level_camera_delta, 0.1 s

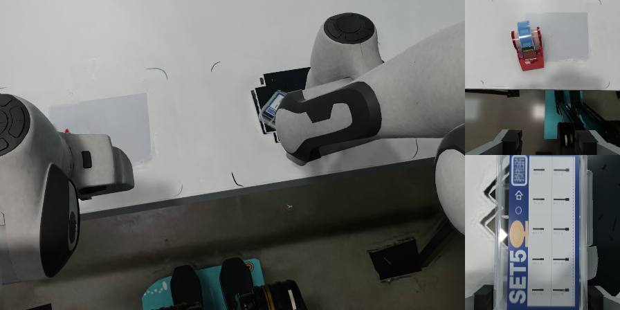R 161 890 538, 0 100 0, 59 0 81, 72. L -231 725 338, -4 98 20, 98 0 19, 41. Camera 905, 0 87 49, 100 0 0

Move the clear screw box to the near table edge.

R500497500500500501492 L500500500500500500501
